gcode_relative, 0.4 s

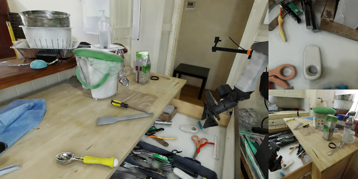R 254 -251 -129, 71 2 -71, 3 -100 0, 73. Camera 473 536 412, 22 -87 -44, -96 -27 4

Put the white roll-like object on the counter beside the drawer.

G91 G1 X13.7 Y0.2 Z-4.1 A-0.3 B-0.1 C0.0 S74.0
